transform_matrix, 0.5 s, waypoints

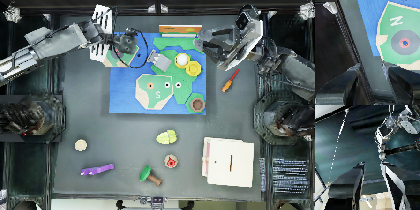R 182 -100 378, 23 96 16, -28 22 -93, 22. L 280 151 176, 38 -17 -91, -88 24 -41, 31. Camera 6 -14 861, 5 2 -100, 0 -100 -2
right matrix: 0.932 -0.284 0.227 0.182 -0.167 0.219 0.961 -0.100 -0.322 -0.934 0.157 0.378; gripper: 0.022
left matrix: -0.289 -0.877 0.383 0.280 -0.956 0.241 -0.168 0.151 0.055 -0.415 -0.908 0.176; gripper: 0.031

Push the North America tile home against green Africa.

right matrix: 0.932 -0.284 0.227 0.182 -0.168 0.218 0.961 -0.100 -0.322 -0.934 0.156 0.378; gripper: 0.021
left matrix: -0.067 -0.994 0.092 0.243 -0.998 0.067 0.001 0.161 -0.007 -0.092 -0.996 0.160
